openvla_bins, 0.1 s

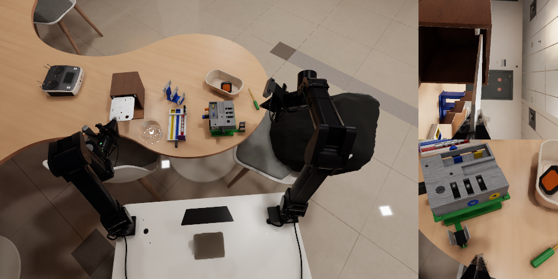R 214 -134 924, -71 7 70, 35 -83 43, 0. L -394 -81 967, 18 -88 45, -1 -46 -89, 3. Camera 927, -1 -47 -88

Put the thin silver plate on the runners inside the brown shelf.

128 128 128 128 128 128 0 129 127 129 129 128 127 0
